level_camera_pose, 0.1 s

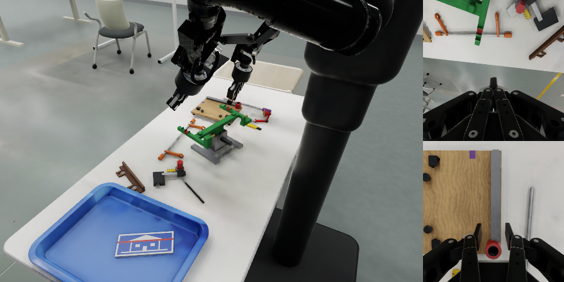R 92 625 1133, -24 96 13, 47 0 88, 39. L -110 449 773, -42 82 40, -47 17 -86, 0. Camera 677, 0 60 80, 100 -1 0
R523656533476596513547500588039 L472612443458582540453517414000

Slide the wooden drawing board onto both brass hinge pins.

R524659534477596513547499588035
